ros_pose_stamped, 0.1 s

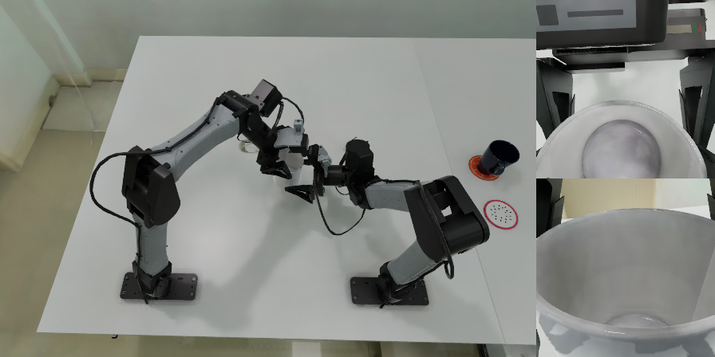R 281 -48 149, 13 97 -18, 99 -14 -3, 98. L 290 -38 194, -13 -62 -78, -98 18 2, 80. Camera -165 7 899, 50 2 -87, 2 -100 0
right_pose: {position: {x: 0.2808, y: -0.0477, z: 0.1493}, orientation: {x: -0.587, y: -0.495, z: -0.475, w: 0.429}}
right_gripper: {position: 0.0979}
left_pose: {position: {x: 0.2901, y: -0.0384, z: 0.1939}, orientation: {x: 0.608, y: -0.720, z: 0.206, w: 0.264}}
left_gripper: {position: 0.0802}

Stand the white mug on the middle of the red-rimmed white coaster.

right_pose: {position: {x: 0.2889, y: -0.0399, z: 0.1493}, orientation: {x: -0.595, y: -0.488, z: -0.484, w: 0.416}}
right_gripper: {position: 0.0982}
left_gripper: {position: 0.0731}
